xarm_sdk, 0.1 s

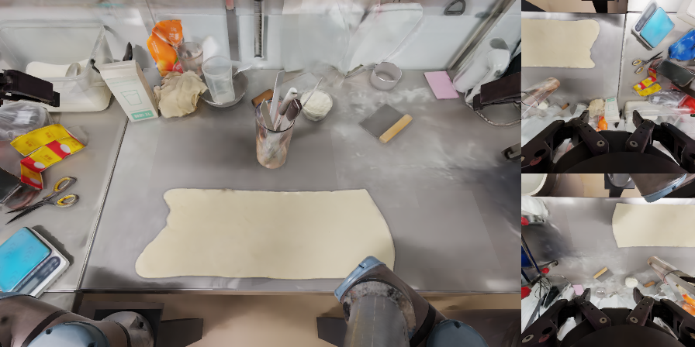R 373 -390 419, 46 0 -89, 1 100 0, 87. L 387 384 411, 47 0 -88, 3 100 1, 87. Camera 74 5 753, 46 -1 -89, 0 -100 1
right.set_servo_cartesian([372.7, -389.5, 419.4, 179.8, 27.6, 179.3])
right.set_gripper_position(845)
left.set_servo_cartesian([387.4, 384.3, 411.1, 179.4, 28.1, 178.1])
left.set_gripper_position(846)

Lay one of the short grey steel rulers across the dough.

left.set_servo_cartesian([417.2, 325.7, 391.3, 182.9, 26.4, 164.6])
